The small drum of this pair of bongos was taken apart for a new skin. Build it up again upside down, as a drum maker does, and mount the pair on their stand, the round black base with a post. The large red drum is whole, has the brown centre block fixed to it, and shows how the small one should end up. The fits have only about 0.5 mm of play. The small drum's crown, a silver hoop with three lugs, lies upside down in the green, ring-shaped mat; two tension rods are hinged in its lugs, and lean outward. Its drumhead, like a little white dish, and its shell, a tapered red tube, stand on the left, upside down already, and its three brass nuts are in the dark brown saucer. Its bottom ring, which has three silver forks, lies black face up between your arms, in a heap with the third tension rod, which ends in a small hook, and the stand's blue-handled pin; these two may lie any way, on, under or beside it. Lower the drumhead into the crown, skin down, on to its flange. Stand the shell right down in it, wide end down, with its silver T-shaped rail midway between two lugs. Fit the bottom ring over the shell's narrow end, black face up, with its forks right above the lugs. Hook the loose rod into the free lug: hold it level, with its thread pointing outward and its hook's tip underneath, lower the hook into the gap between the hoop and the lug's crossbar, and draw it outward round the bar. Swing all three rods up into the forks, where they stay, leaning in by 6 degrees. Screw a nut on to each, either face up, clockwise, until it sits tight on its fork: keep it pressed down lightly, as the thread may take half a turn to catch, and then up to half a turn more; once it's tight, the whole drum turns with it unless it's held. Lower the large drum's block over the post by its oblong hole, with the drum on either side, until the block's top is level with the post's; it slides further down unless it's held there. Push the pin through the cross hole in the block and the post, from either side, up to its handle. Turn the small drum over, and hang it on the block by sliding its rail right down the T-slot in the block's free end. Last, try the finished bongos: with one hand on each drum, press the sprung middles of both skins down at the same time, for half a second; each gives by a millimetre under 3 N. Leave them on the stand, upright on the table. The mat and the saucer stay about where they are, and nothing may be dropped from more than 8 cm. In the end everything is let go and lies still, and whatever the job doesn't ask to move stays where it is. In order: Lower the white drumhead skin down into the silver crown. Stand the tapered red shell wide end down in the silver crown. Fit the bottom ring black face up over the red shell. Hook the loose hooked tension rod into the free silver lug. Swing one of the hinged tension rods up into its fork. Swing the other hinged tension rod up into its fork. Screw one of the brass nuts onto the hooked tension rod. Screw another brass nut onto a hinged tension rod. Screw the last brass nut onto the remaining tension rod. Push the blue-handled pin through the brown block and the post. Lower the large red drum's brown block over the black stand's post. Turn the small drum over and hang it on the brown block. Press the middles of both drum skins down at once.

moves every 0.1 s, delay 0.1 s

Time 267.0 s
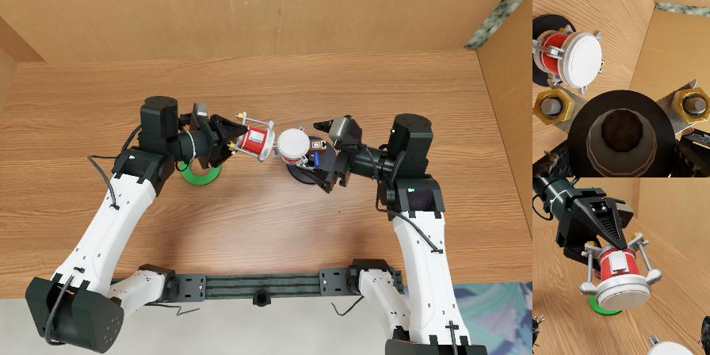C571 R519644315410524537538499593094 L489656326585542532530412536057

R495489499504496500500 L522451487489510481490
R495489499504497501500 L514459490495508486490
R495490499503497501500 L509465492500507490490
R497493499 L506469493504506492490
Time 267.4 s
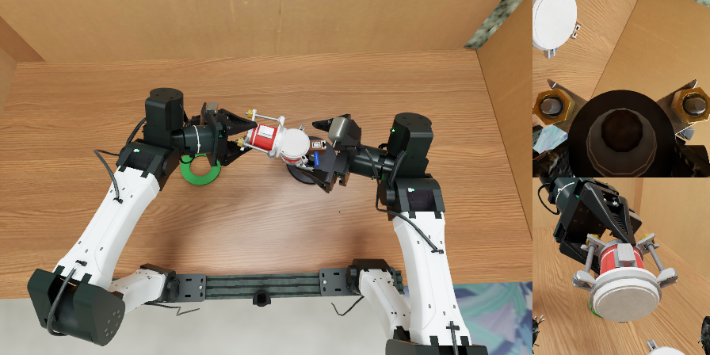C571 R518643314410523536536495593094 L493652324590536525521415548057

R498495500 L506470494506506493490
L505470494507506494490
L505471494507506494490
L504475495507505495490
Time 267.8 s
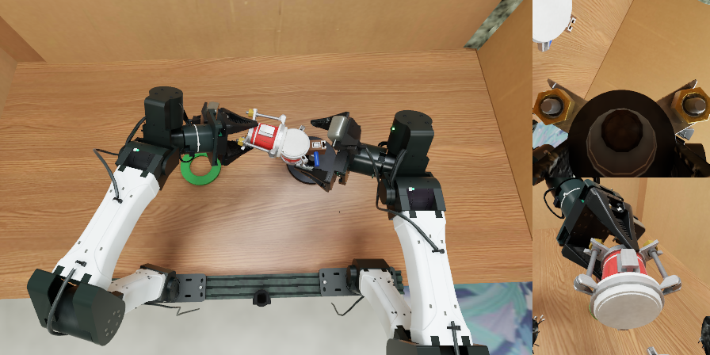C571 R518641314409522535535494594094 L494648324592533523519413546057

L503484495504504497490
L501491496502502498490
L500494497
L499497498
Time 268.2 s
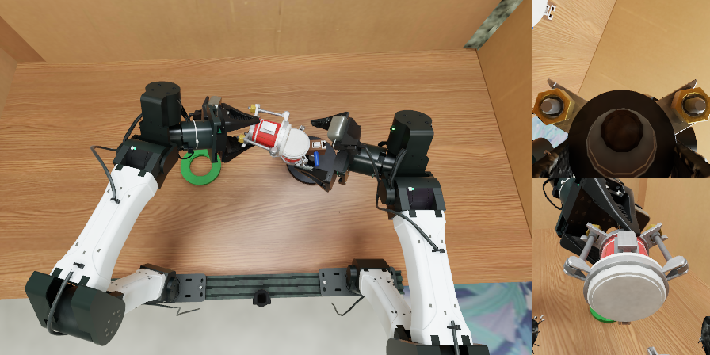C571 R518641314409522535534494594094 L495645323593529521518412543057

L499498499
L499498499
hold
hold
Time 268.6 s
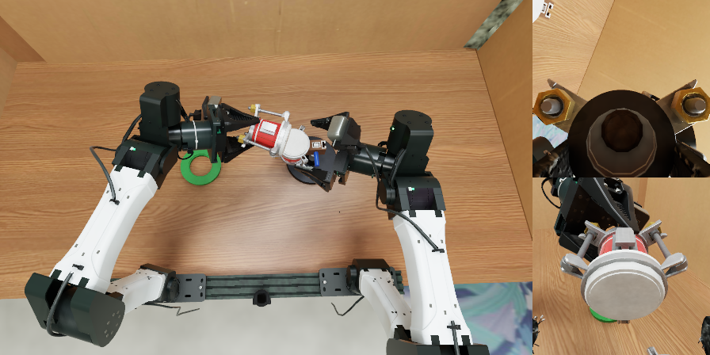C571 R518641314409522535534495594094 L495644322593529521518411542057

hold
L500502501
L500502501
L500502501
L499502501
R494509504498500500500 L499502501
R487518507497500501500 L500502501
R483523510496500501500 L500502501
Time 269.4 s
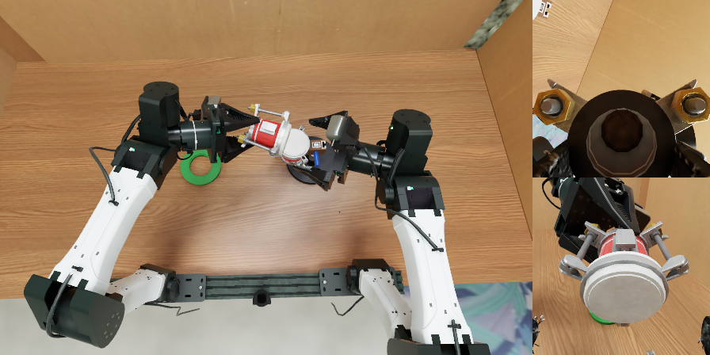C571 R515640315408519533532490594094 L495644322593528521518411542057

R483529512493502501500 L499502501
R485522512493503500500 L499502501
R487516511494504500500 L500502501
R490510510496505500500 L500502501
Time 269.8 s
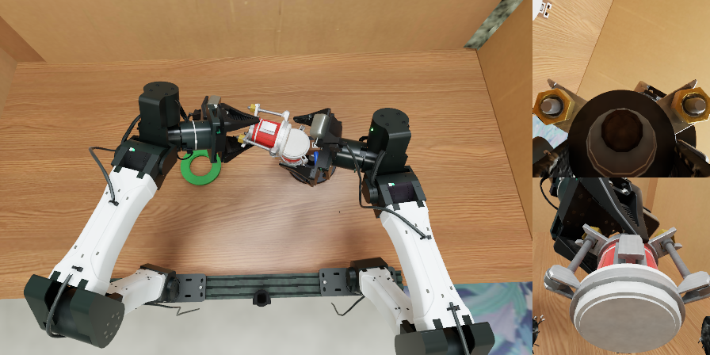C571 R509643318407518531529491595094 L495644323593529521518411542057

R493508509497505499500 L500502501
R497510506496504499500 L500502500
R500509505497503499500
R502507504498503499500
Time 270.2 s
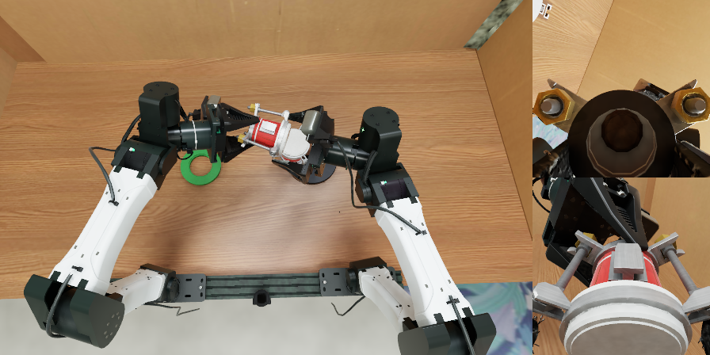C571 R506643319407519532531492595094 L495644323593529522518411542057

R502507504498503499500
R502506504499503499500
R502506504499503499500
R502506503499503499500
R501506502
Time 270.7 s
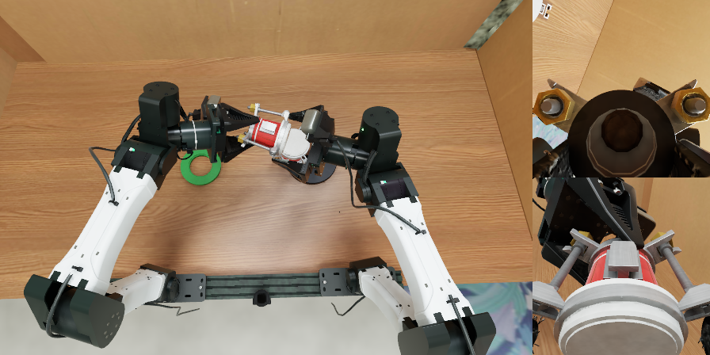C571 R507644320408519534533492594094 L495644323593529522518411542057

R501506500
R500504499
R500502499
hold
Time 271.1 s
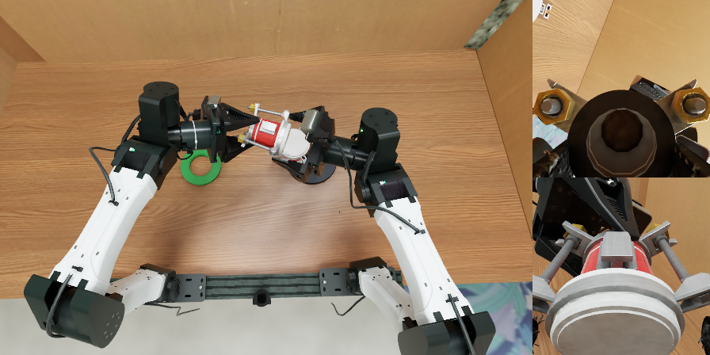C571 R507645320408520535534493594094 L495644323593529522518411542057

hold
R500500499500499501460
R500499499500499501460
R500499499500500500460
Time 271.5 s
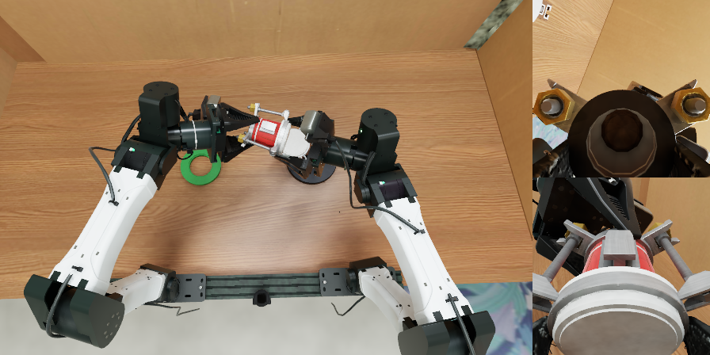C571 R507645320408520534534493594074 L495644323593529522518411542057

R500499499500500500460
R500499499500500500460
hold
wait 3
L500501500500500500523
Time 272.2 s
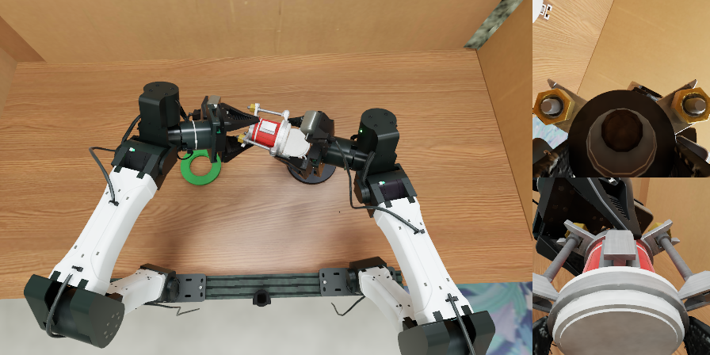C571 R507646320408520534534494594074 L495644323593529522518411542057

L500501500500500500523
R500498500 L500501500500500500520
R500495500
R499494499
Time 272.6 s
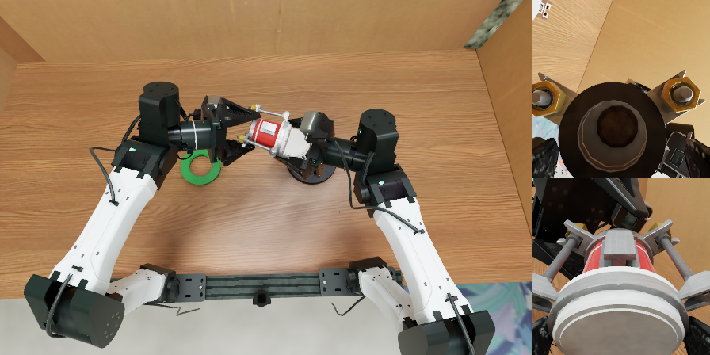C571 R507647320409521535535495594074 L495644323593528521517411542079

R499494499
R512484496505500501490 L487495498501498501500
R524474493507501501490 L475489496502497500500
R532482496507507493490 L463489497504498503500
R534491502508511484490 L457492501507499506500
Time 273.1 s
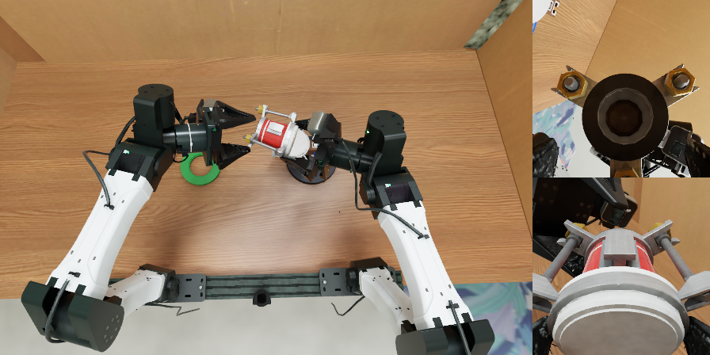C571 R513646319411524539539499592074 L489644320592531522518414547079

R531509511507512473490 L475498506519504514500
R531522521506513465490 L492503512530509521500
R534529526505509459490 L501513517534512528460
R538533527502506455490 L501520521533512532460
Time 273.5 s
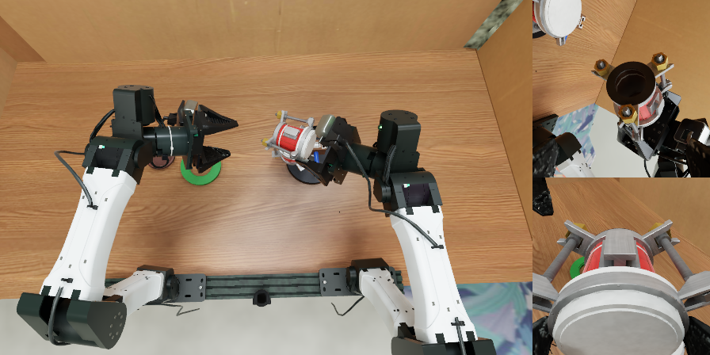C571 R523653320427551546549491587074 L483646319588543522535413534059

R539533525500500453490 L500522523533513534460
R539530523499496453490 L498523524532514535460
R540526524497492454490 L497523523530517536471
R542524524496491454490 L496523523528518536500
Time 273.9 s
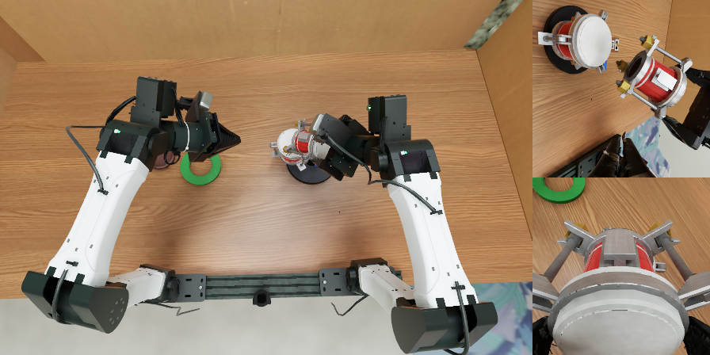C571 R533666324458582538540479589074 L485654322574564522564424504000

R545521526494488455490 L495521524527520536500
R547520525491487455490 L495521523526521535500
R550518526488484457490 L494520523524523535500
R552518526486483458490 L494520522522524535500
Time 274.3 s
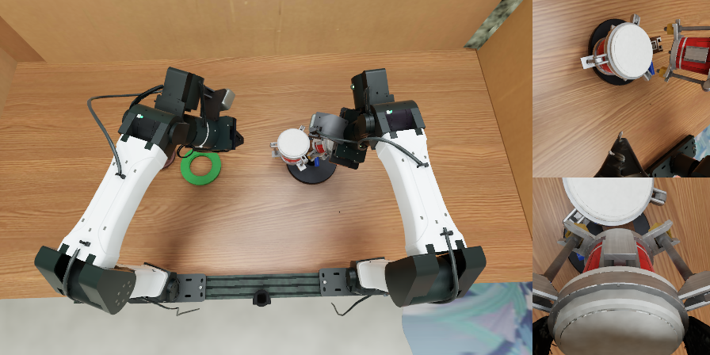C571 R546674331492597523520479596074 L486661325556580522582450472000

R540520524484483465490 L494518522520524533500
R527522521482484471490 L493516521518524531500
R512519514485489481490 L493513519515521527500
R502514509490492489490 L493510518513518524500
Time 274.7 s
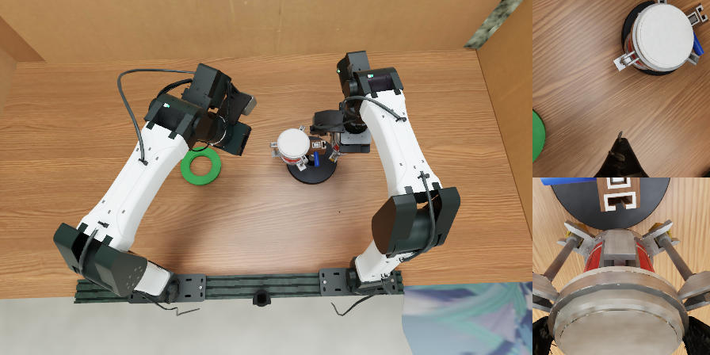C571 R553682337517598505502494600074 L486667328537590522582480446000

R501507505494495493490 L494506516510514519500
R502503504496496495490 L495504514508511515500
R503503503496497495490 L495501513506506511500
R504503501497497495490 L496500510505503507500
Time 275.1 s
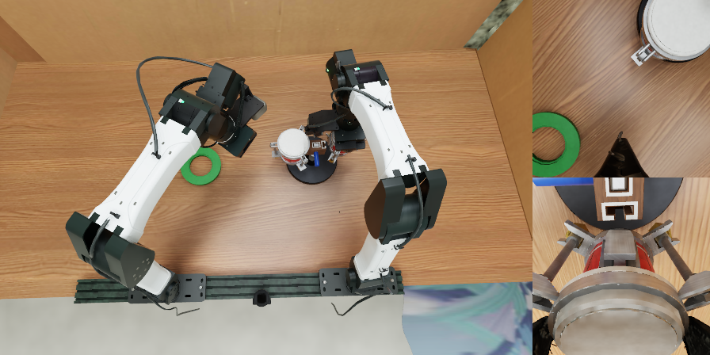C571 R552683338519598502500498600074 L486670330527593524576495435000

R505502501497497495490 L497499509504501505500
R505501501498498496490 L497499509503501504500
R506501501498498496490 L498499508502500503500
R506501501498498496490 L499499508502500503500
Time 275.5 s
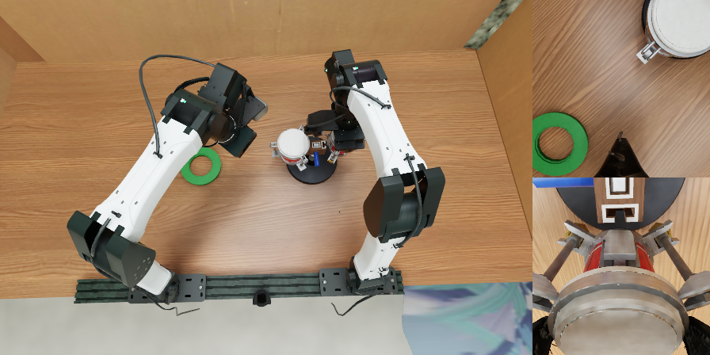C571 R552683338519598502499498600074 L485670331526593525575497434000

R505502501498498496490 L499499507502500503500
R504501501498498497490 L499500504
R502500500 L499500502
hold
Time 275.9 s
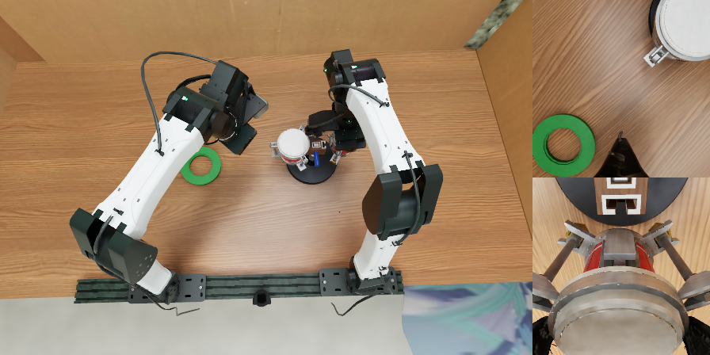C571 R553684339523597500498500600074 L485669332523594527575500434000

hold
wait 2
R495501501501500501490
R492501503502499501490
R490501503
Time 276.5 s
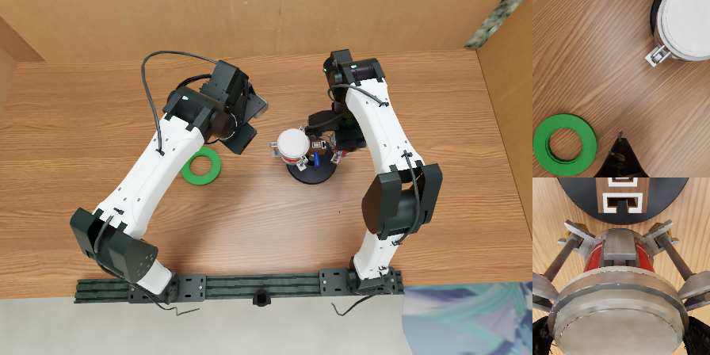C571 R552684339523597500496500600074 L485669332523594527575501434000

R491502502
R494502502
R495502502501501502490
R497502502
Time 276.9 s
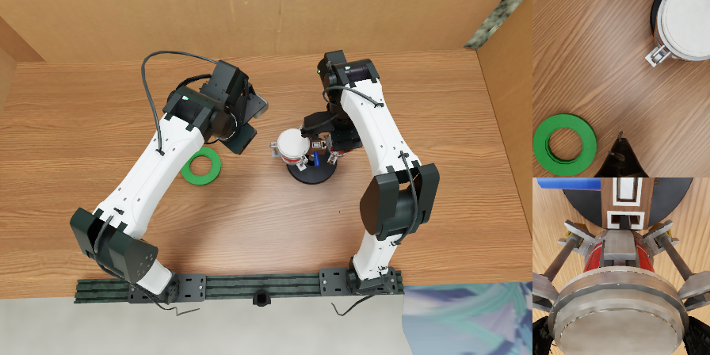C571 R550684338523597501494500600074 L485669332523594527575501434000

R497502502
R497502502
R497502502
R497502501
R498502500
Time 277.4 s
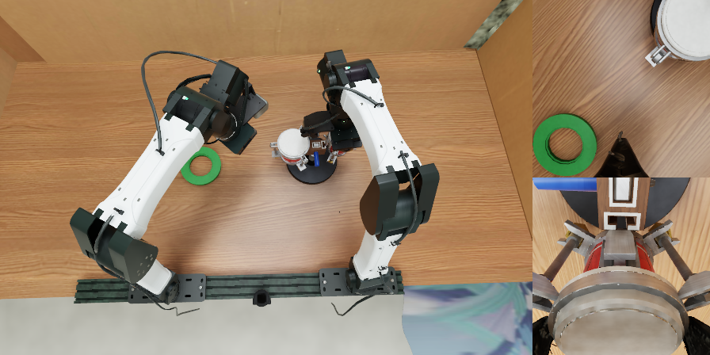C571 R550684339523597502494499600074 L485669332523594527575501434000

R498502500
R499502500
hold
hold
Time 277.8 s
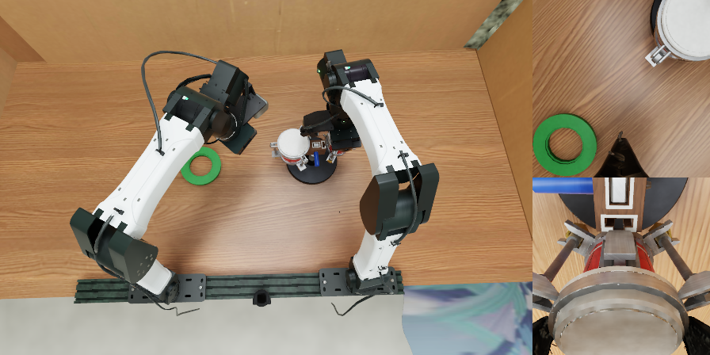C571 R550684339522598502495499600074 L485669332523594527575501434000

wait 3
R501502500
R501505500500501499490
R501506499
R500507497
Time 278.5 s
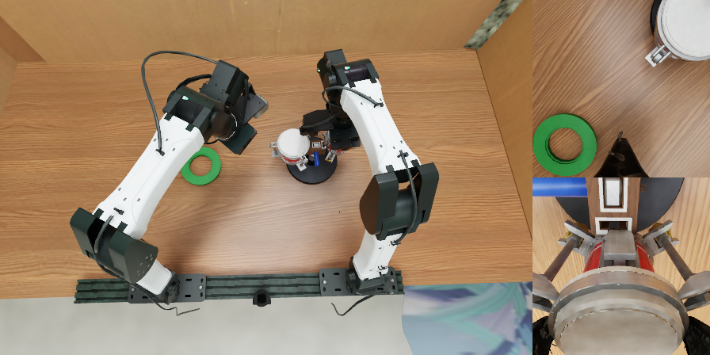C571 R549684340521598503496497600074 L485669332523594527575501434000

R500507495
R499507496
R498507496
R498507496
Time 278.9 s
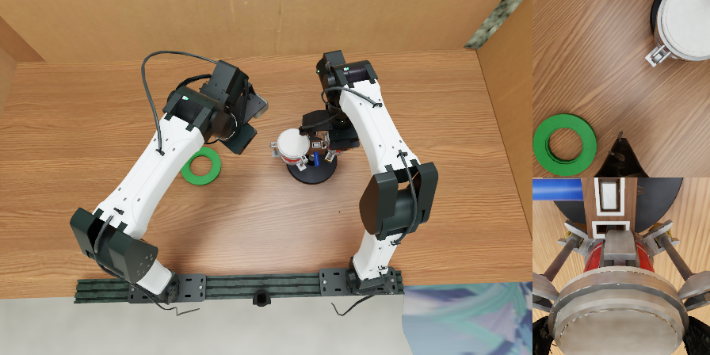C571 R549685340522598503496498600074 L485669332523594527575501434000

R498507496
R499507496
R499506496
R499506496
R499506496
R499506496
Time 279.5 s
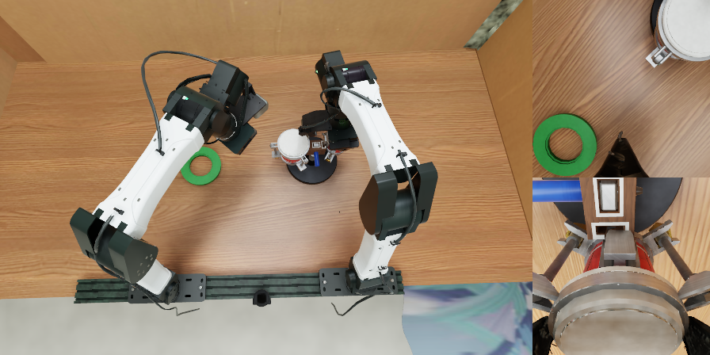C571 R549685340522597504496497600074 L485669332523594527575501434000

R499506496
R500506496
R500506496
R499506496
R499506496
R500506496
R500506496
R501502497497499500490
R502497498496498500490
R503495499496497500490
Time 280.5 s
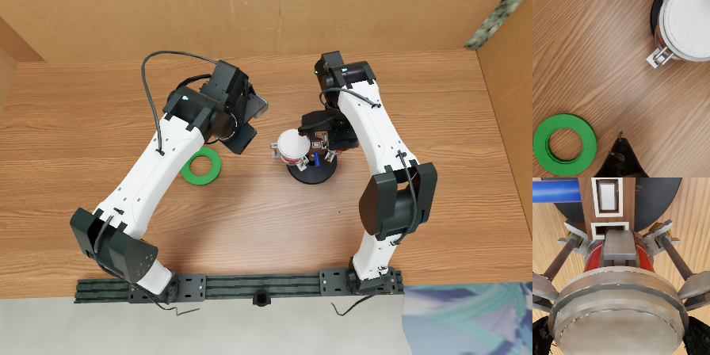C571 R549685340523597504496497600074 L485669332523594527575501434000

R503493501497496500490
R503494500499496500490
R504495499500497500490
R502497499500497500490
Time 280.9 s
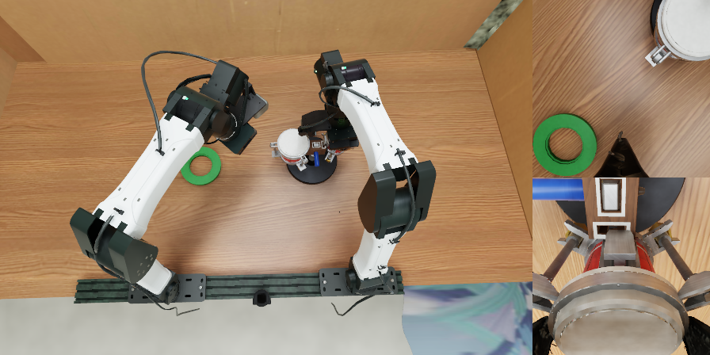C571 R549685340523597502495499600074 L485669332523594527575501434000

R501499498500497500490
R502499497499497500490
R502499497499497500490
R502499497499497500490
R502498497
R502498497
R502498497
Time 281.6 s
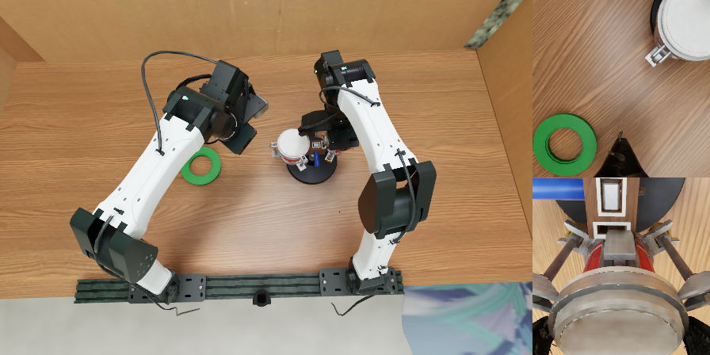C571 R549685340523597503494499600074 L485669332523594527575501434000

R502499497
R502499497
R501498498
R501499498
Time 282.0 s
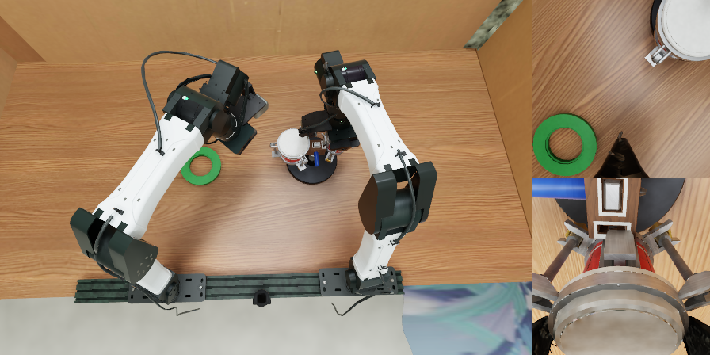C571 R549685340523597503492498600074 L485669332523594527575501434000

R501499498
R500499498
R500499498
hold
hold
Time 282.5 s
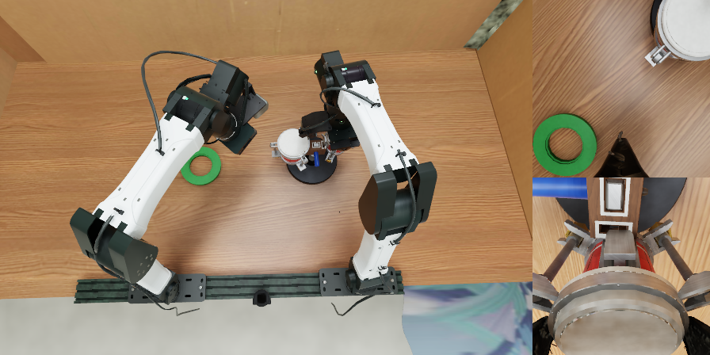C571 R549685340523597503492499600074 L485669332523594527575501434000

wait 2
R500495498500502500490
R501491496499504499490
R502493500501504500490
R503495507505504500490
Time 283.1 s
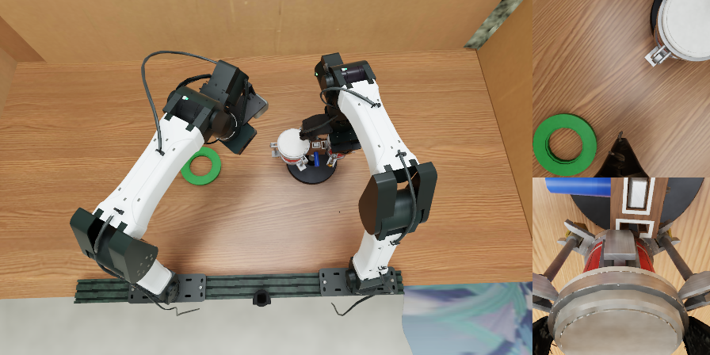C571 R550685336524597497492505600074 L485669332523594527575501434000

R500496512507504501490
R499497510506503500490
R499497510506503500490
R499497509506503500490
R499497510506503500490
R500497510506503500490
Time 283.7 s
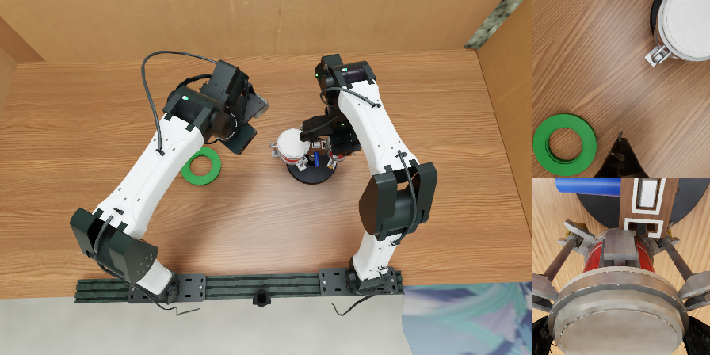C571 R550685336524597498492504600074 L485669332523594527575501434000

R500497510505504500490
R500497510505503500490
R499497508505503500490
R499497508504502500490
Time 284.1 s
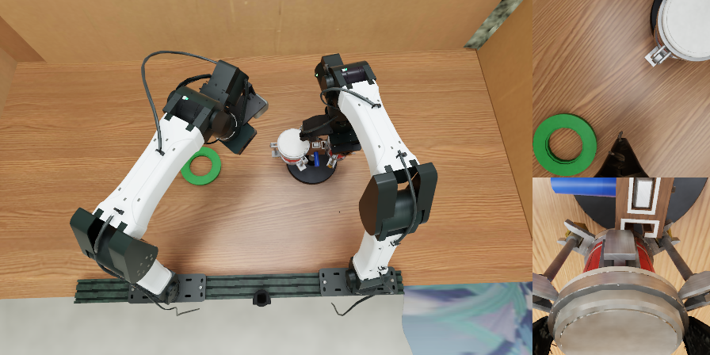C571 R549685338523597500494501600074 L485669332523594527575501434000

R500497503
R501497500
R501497501
R500497501
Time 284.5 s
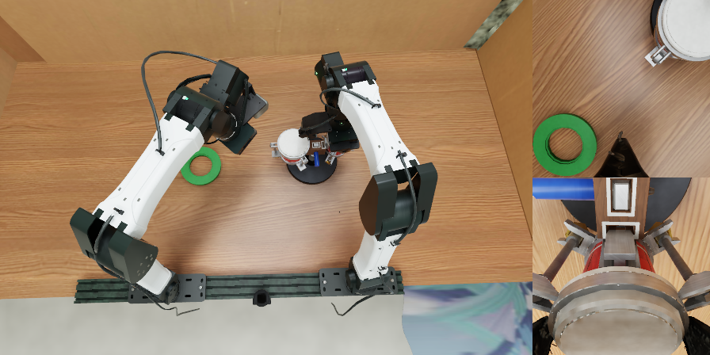C571 R549685339523597502495499600074 L485669332523594527575501434000

R500497501
R500498501
hold
hold
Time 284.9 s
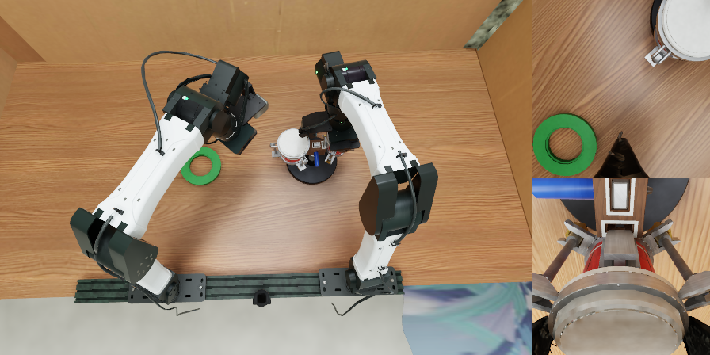C571 R549684339523597502495499600074 L485669332523594527575501434000

hold
R500502501
R501505501
R500506501
R500507500
R500508499
R500509499
R501509498
R501509497
R501509497
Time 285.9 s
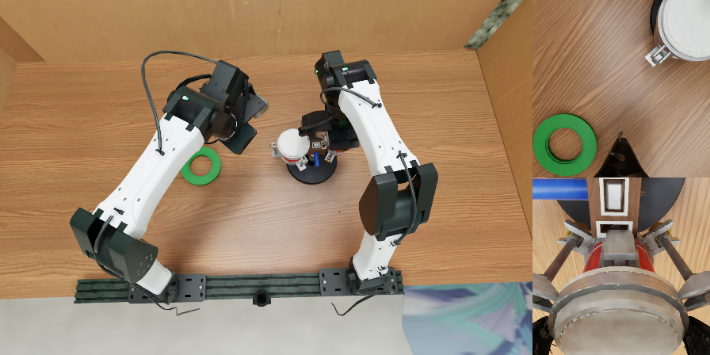C571 R549684340522597503495498600074 L485669332523594527575501434000

R501509497
R501509497
R501508497
R501506497
R501506497
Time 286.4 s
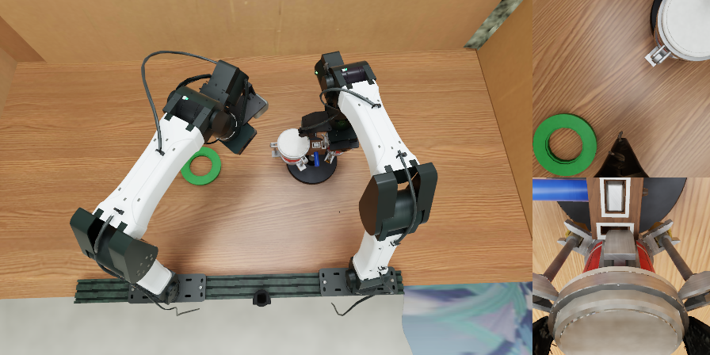C571 R549685339522597503495498600074 L485669332523594527575501434000

R501506497
R501506497
R501506497
R500505497
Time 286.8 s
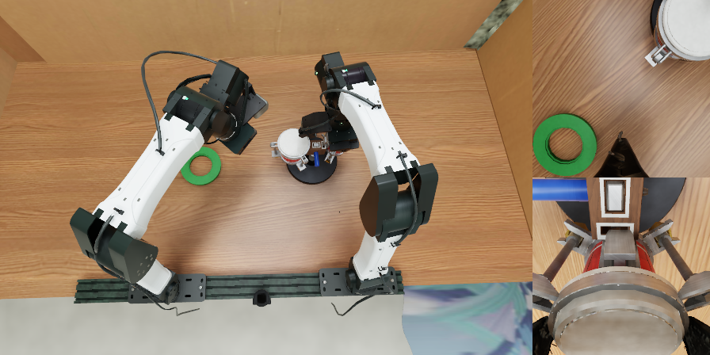C571 R549685339523597504495497600074 L485669332523594527575501434000

R500505498
R500505498
R500505498
R500505498
R501505498
R501505498
R500505498
R500505497
R500505497
R500501497
R501496497497500499490
R502494499
R503492500
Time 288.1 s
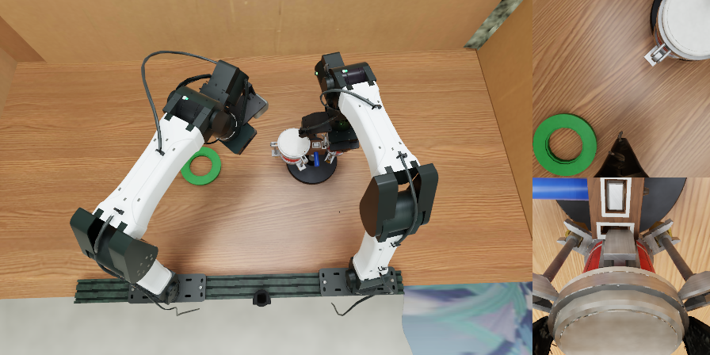C571 R549686339523597502495499600074 L485669332523594527575501434000

R503493502
R503493501501500500490
R501494501
R500496501
R500496501
R500496501
R500495501
R500495501
R500495501
R500495501
R500495501
R500495501
R500495501
R500496501
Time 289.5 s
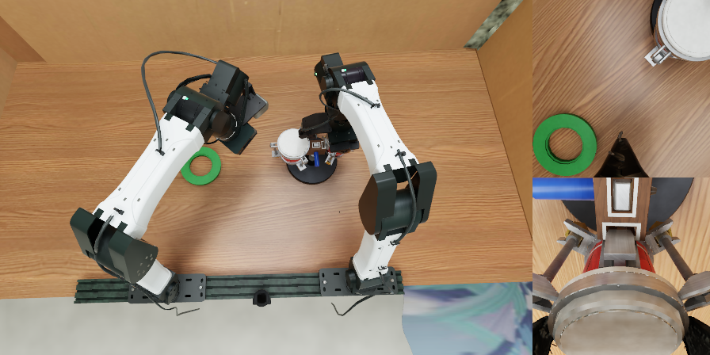C571 R549686339523597501495500600074 L485669332523594527575501434000

R500497501
R500498501
R500498501
R500498501
R500498501
R500498501
R500499501
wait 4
R500495499501500499490
R501491498
R503492500
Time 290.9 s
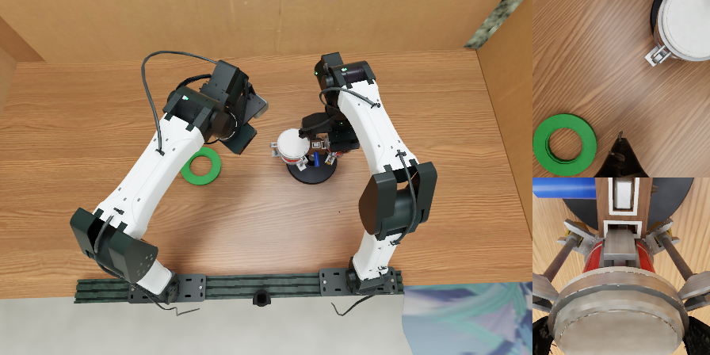C571 R549685338524597500495501600074 L485669332523594527575501434000

R504495504503500500490
R501498504503500500490
R499500502
hold
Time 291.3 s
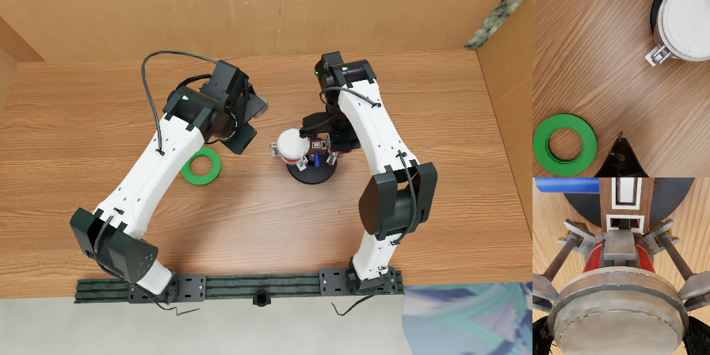C571 R550684338524597501495500600074 L485669332523594527575501434000

hold
hold
hold
hold
